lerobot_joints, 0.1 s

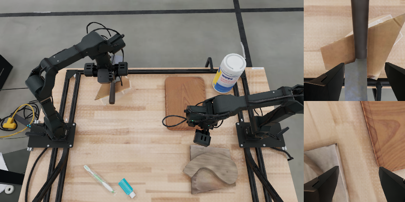R joints 2 81 58 -59 -1 18, -5 -199 128, 0 12 -99, 95 -30 -3, 47. L joints 43 104 95 -82 1 132, 227 213 184, -1 0 -100, -2 100 0, 47. Camera -298 1 1024, 43 2 -90, 0 -100 -2
{"right_j1.pos": 1.9, "right_j2.pos": 81.4, "right_j3.pos": 58.3, "right_j4.pos": -58.8, "right_j5.pos": -0.5, "right_j6.pos": 18.5, "right_grip.pos": 59, "left_j1.pos": 42.6, "left_j2.pos": 103.9, "left_j3.pos": 95.5, "left_j4.pos": -81.6, "left_j5.pos": 0.7, "left_j6.pos": 131.8, "left_grip.pos": 59}

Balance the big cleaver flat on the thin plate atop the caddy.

{"right_j1.pos": 1.9, "right_j2.pos": 81.4, "right_j3.pos": 58.3, "right_j4.pos": -58.8, "right_j5.pos": -0.5, "right_j6.pos": 18.5, "right_grip.pos": 60, "left_j1.pos": 42.7, "left_j2.pos": 104.5, "left_j3.pos": 98.6, "left_j4.pos": -84.1, "left_j5.pos": 0.7, "left_j6.pos": 131.9, "left_grip.pos": 60}
